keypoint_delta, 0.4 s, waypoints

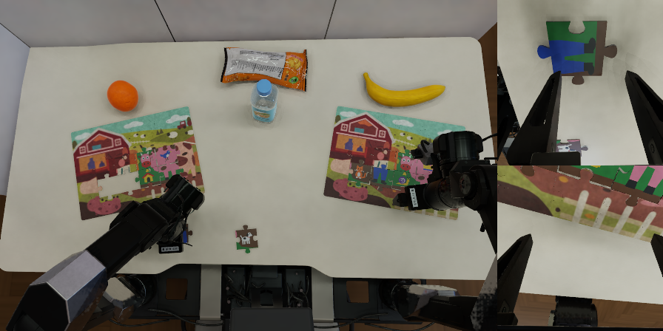R 330 781 72, -1 100 0, 99 1 10, 97. L -203 817 13, -1 100 -1, -6 0 100, 53. Camera 849, -5 98 19, 100 5 0

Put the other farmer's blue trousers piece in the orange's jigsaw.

R500500500495500499504500500 L508505487501500496499500505
